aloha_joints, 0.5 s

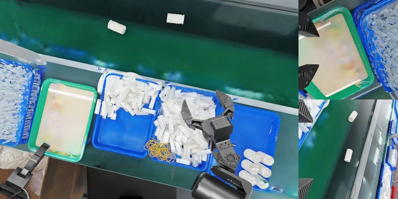R joints 5 -15 -20 -139 11 74 49, 476 -331 162, 76 24 -60, 29 -96 -1, 108. L joints 42 1 32 -154 112 49 73, 259 267 107, 51 -8 -86, 66 -61 44, 59. Camera 450 -203 871, 1 7 -100, -1 -100 -7
[0.739, 0.023, 0.565, -2.686, 1.951, 0.855, 1.270, 0.54, 0.089, -0.257, -0.349, -2.434, 0.187, 1.300, 0.853, 1.00]

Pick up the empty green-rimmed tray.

[0.914, 0.031, 0.557, -2.675, 2.199, 0.433, 1.377, 0.30, 0.089, -0.257, -0.349, -2.434, 0.187, 1.300, 0.853, 1.00]
